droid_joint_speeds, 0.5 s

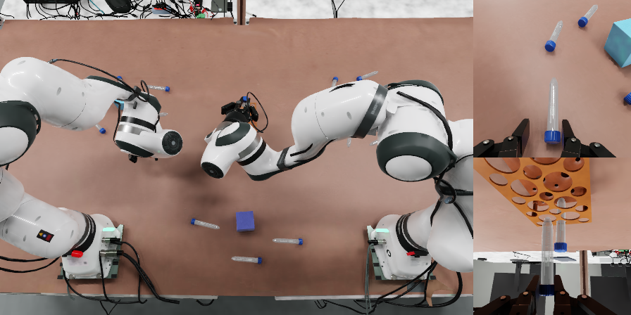R joints 48 40 23 -101 -88 100 -48, 450 -3 160, 87 -26 -42, 26 96 -5, 20. L joints -24 13 -16 -153 66 130 -162, 328 417 37, 29 59 -75, 89 -46 -2, 42. Camera -91 18 1045, 35 1 -94, 0 -100 -1

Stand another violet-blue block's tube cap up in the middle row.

[-0.01, 0.02, 0.01, 0.01, 0.00, 0.00, 0.01, 1.00, -0.21, 0.01, 0.20, 0.01, -0.02, 0.05, 0.00, 0.53]
